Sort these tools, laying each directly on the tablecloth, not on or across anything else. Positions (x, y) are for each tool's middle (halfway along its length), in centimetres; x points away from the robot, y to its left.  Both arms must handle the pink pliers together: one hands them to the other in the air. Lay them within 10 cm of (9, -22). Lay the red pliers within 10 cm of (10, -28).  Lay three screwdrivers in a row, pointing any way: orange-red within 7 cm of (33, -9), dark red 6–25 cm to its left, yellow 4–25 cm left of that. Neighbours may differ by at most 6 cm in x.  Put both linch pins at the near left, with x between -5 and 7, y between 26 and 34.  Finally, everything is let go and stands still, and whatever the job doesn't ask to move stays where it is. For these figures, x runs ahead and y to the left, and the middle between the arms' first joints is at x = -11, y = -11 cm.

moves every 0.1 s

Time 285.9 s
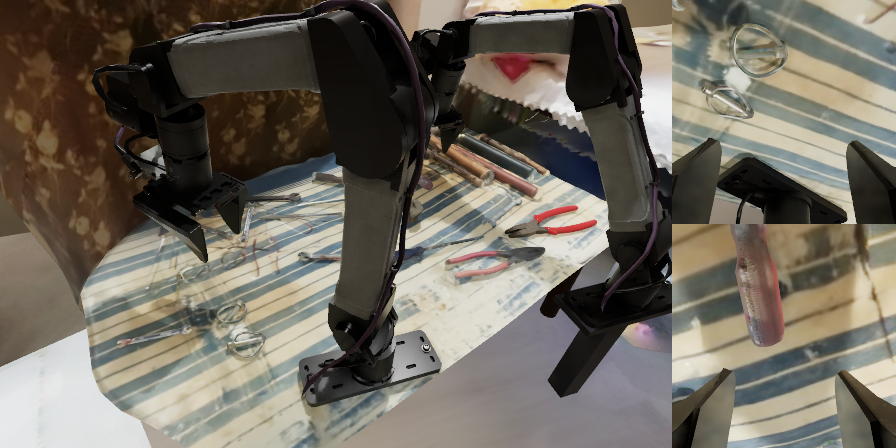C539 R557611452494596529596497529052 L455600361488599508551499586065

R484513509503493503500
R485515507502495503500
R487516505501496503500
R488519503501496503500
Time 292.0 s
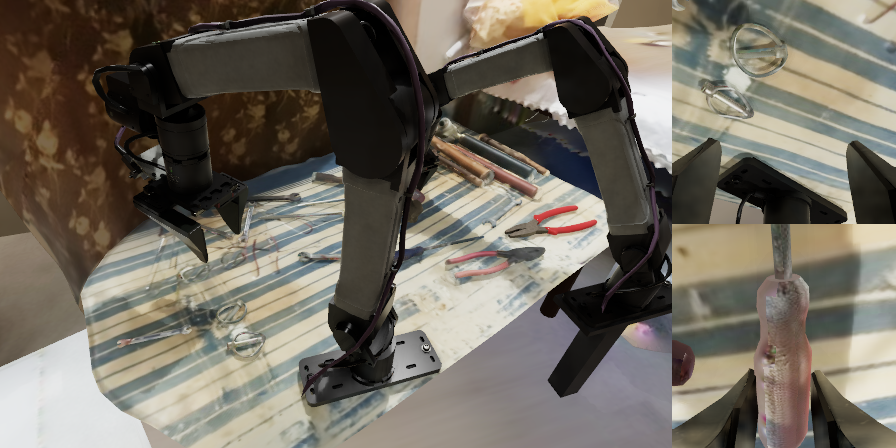C539 R545630440489596526591499542026 L455600361488599508551499586065

R504488505505505502490
R505491505504505501490
R505493505504504501490
R504496505504504501490
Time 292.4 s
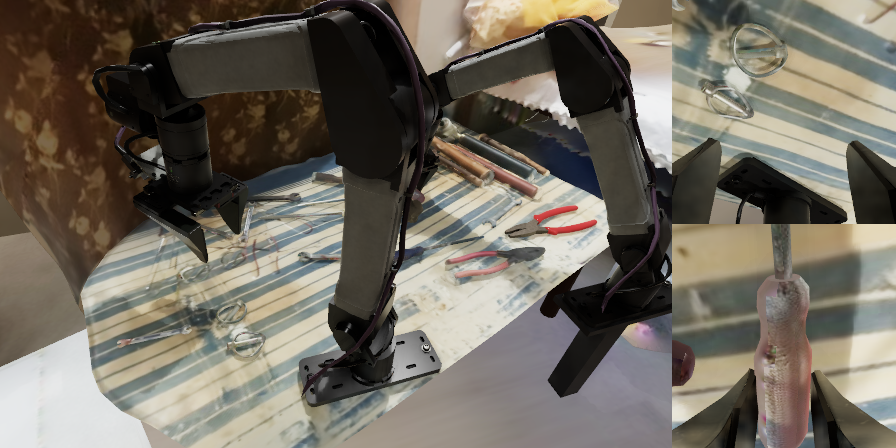C539 R545630440488596527591500541026 L455600361488599508551499586065

R504499505504504501490
R504500505504504501490
R504499505503504500490
R505499505503504500490
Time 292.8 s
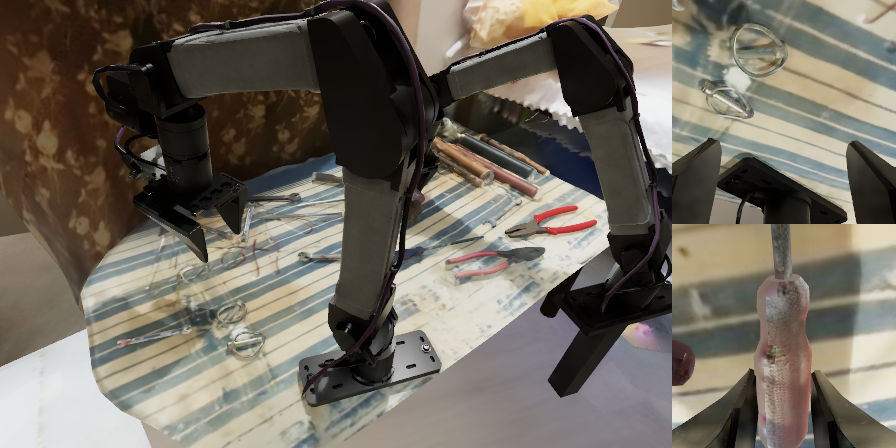C539 R545630440488595527591500541026 L455600361488599508551499586065

R504499505503504500490
R505499505503504500490
R505499504503504500517
R505499504503504500517
R505499505503504500515
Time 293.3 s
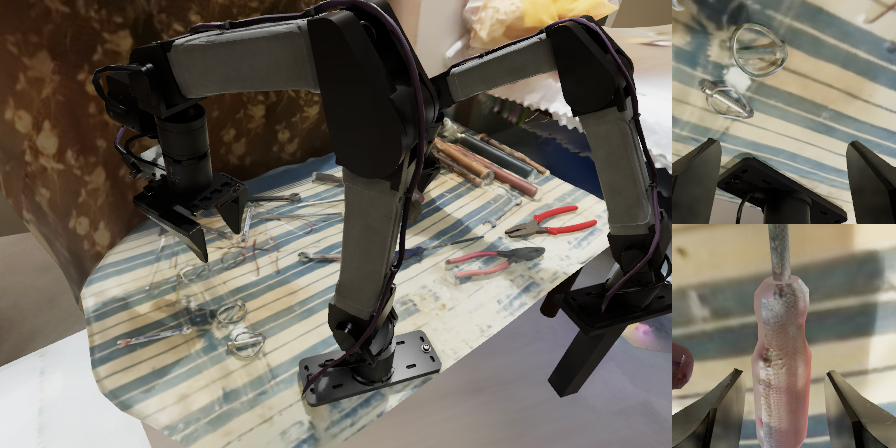C539 R545631440487595528591500541041 L455600361488599508551499586065

R504496505503504500500
R505496505503504500500
R505496505502503499500
R505496505502503499500
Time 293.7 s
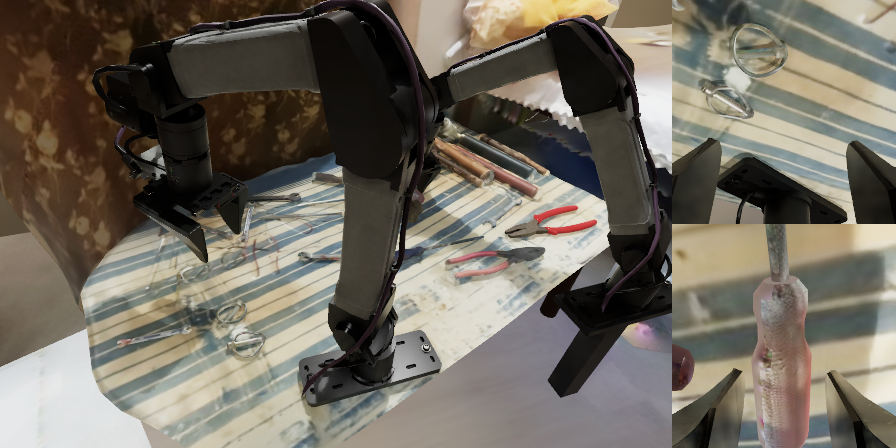C539 R545631440487595528592500540042 L455600361488599508551499586065

R505496505502502499500
R504496504
R502496502
R502497502
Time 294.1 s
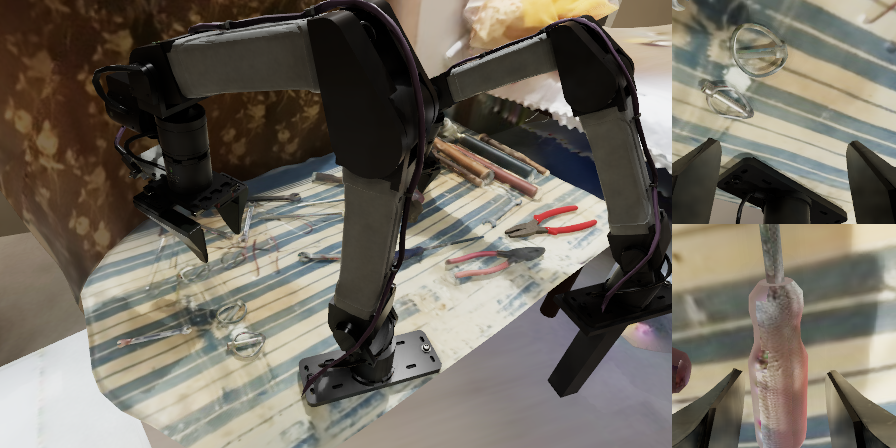C539 R545631440488595529592500539042 L455600361488599508551499586065

R502497502
R502497501
R501497501
R501497500
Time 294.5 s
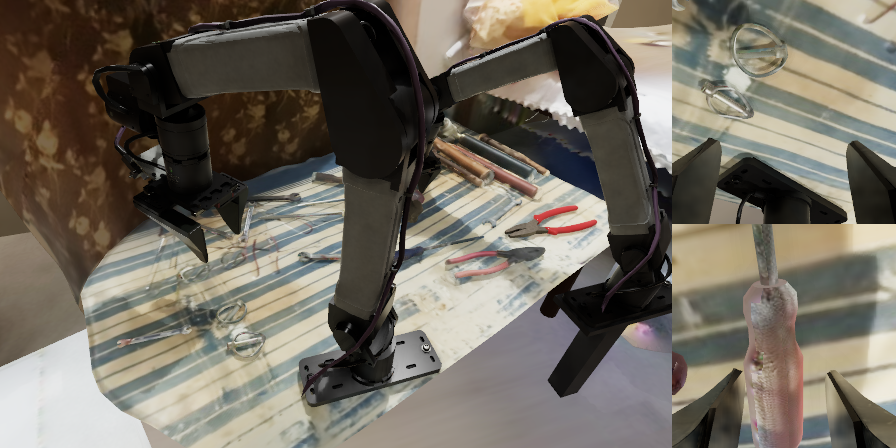C539 R545631441489595530592499538042 L455600361488599508551499586065

R500497500
R500497500
R500497500
R500497499
R500497499
R499497500
R499498500
R499498500
R499498500
R499498500
R499498500
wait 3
R498499501
R498499500
R498499500
R498486500
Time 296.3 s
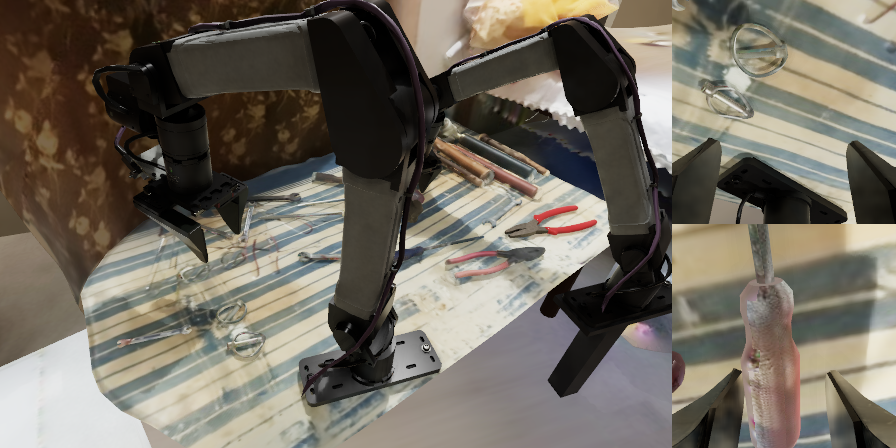C539 R546630441489595530592498538042 L455600361488599508551499586065

R498473500
R498457501504499503500
R500447500508499505500
R507446498512498506500
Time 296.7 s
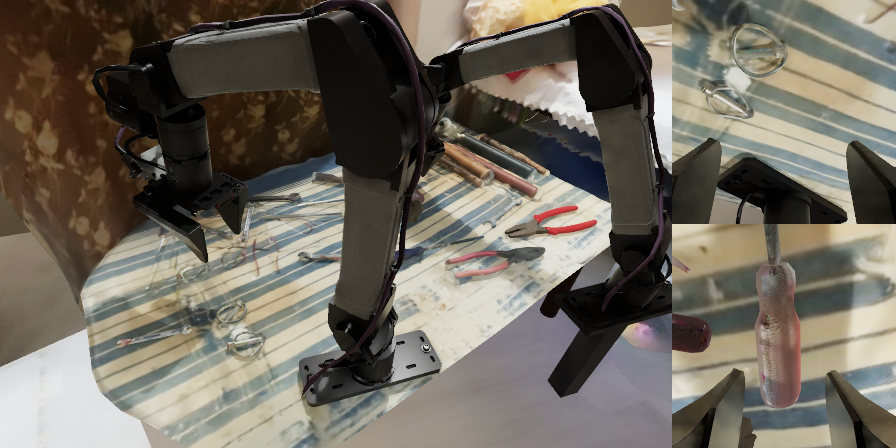C539 R545617442484592535592501538042 L455600361488599508551499586065

R511450498516497506500
R518462498517497504500
R519471502518497504500
R515480506517497503500
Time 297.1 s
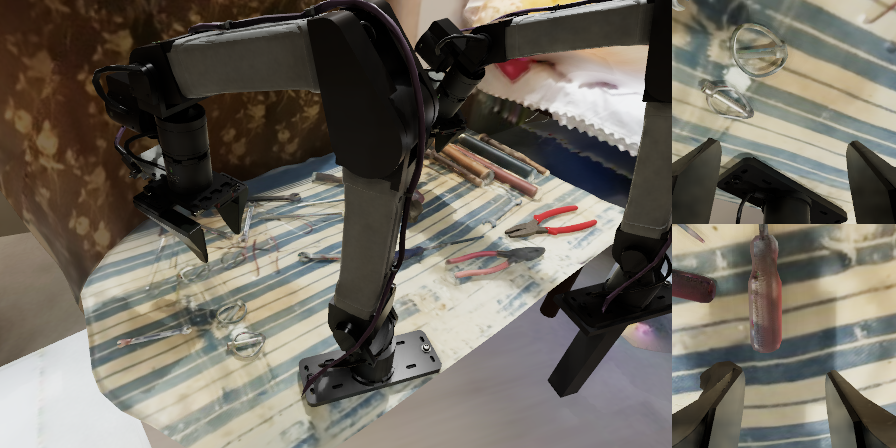C539 R551601438476585547591502542042 L455600361488599508551499586065

R512484509516498503500
R506491512512499502500
R501498512508500501500
R498503511505500500500
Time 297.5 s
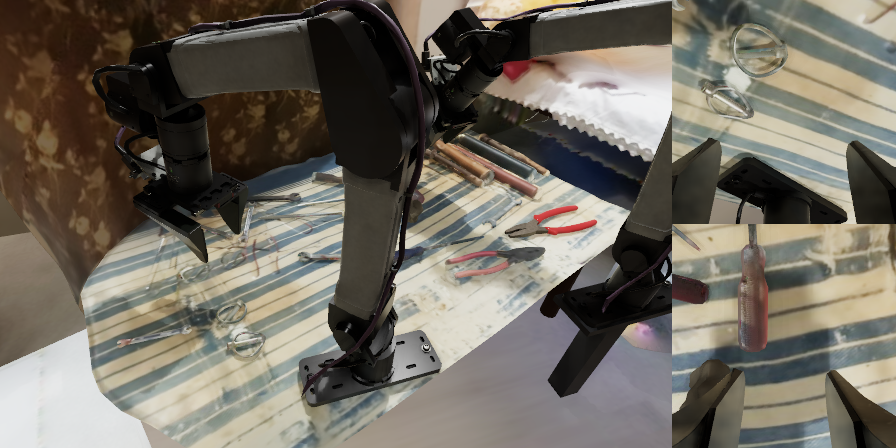C539 R553597439473580554590501544042 L455600361488599508551499586065

R498506509504501499500
R499506508503501499500
R499506508503501499500
R499506506
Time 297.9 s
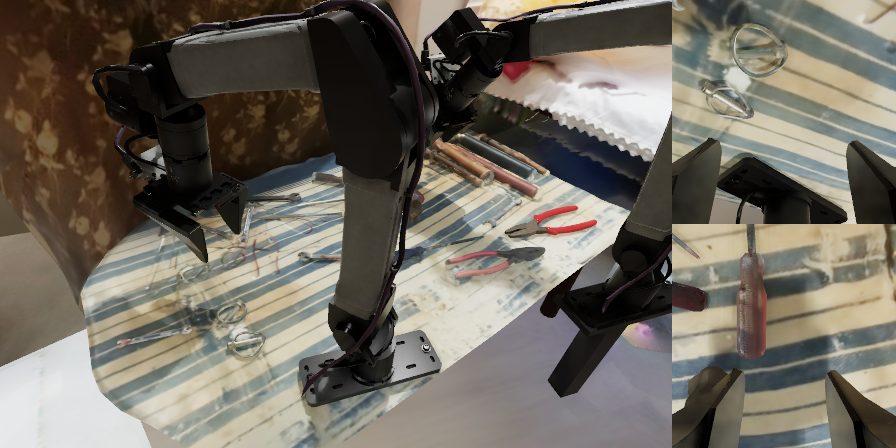C539 R553597440473578556590501543042 L455600361488599508551499586065

R499506505
R499506503
R500505502
R500506500
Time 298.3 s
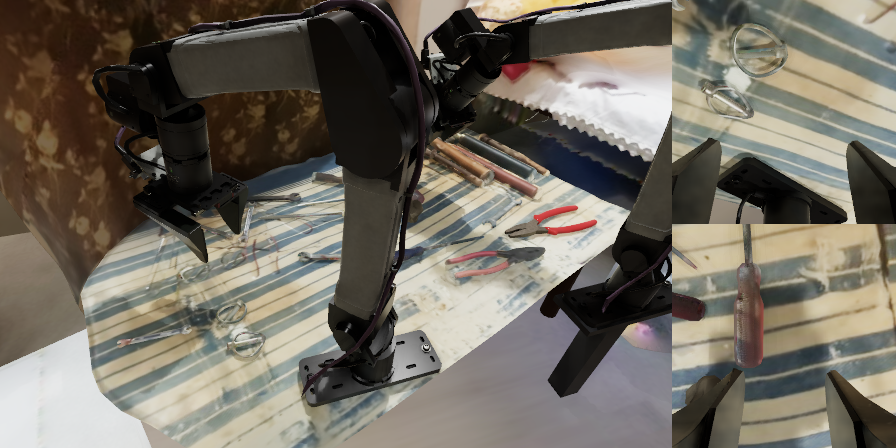C539 R553596441473577558590500543042 L455600361488599508551499586065

R500507499
R500506499
R500504499
hold
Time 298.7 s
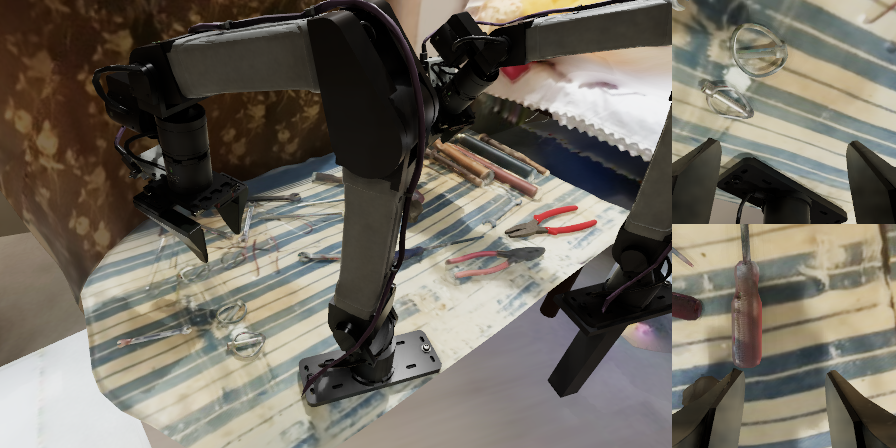C539 R553598441474578557590499543042 L455600361488599508551499586065

hold
hold
hold
hold
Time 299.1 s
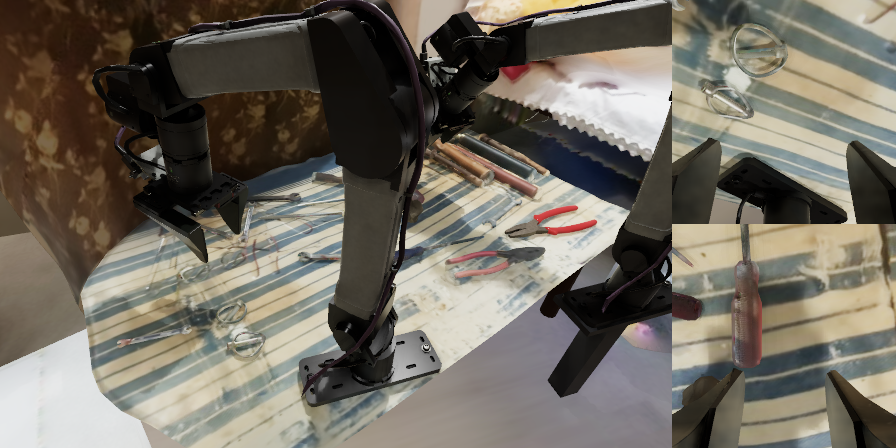C539 R553598441474578557590499543042 L455600361488599508551499586065

hold
hold
hold
hold
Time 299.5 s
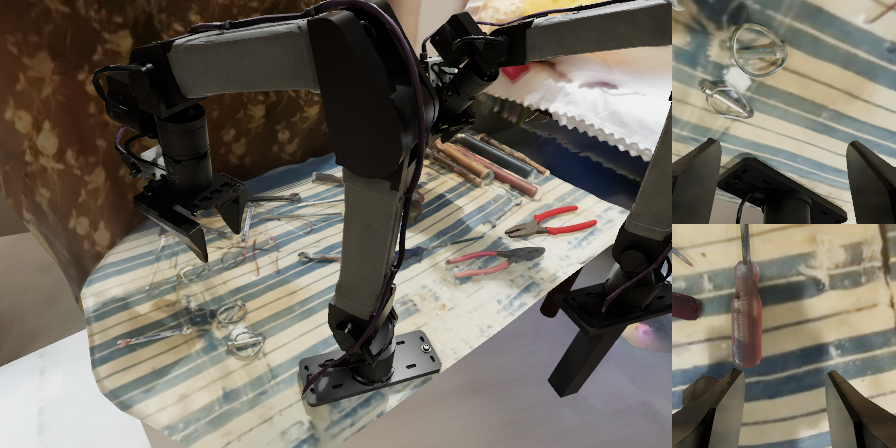C539 R553598441474578557590499543042 L455600361488599508551499586065

hold
hold
hold
hold
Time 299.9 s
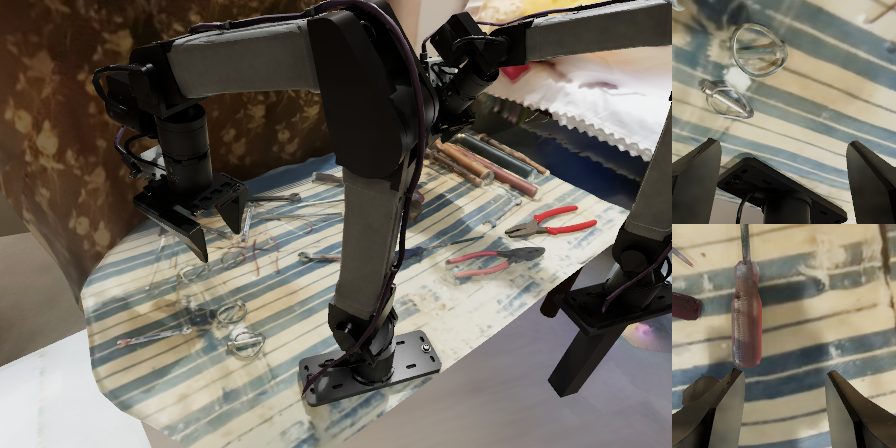C539 R553598441474578557590499543042 L455600361488599508551499586065

done
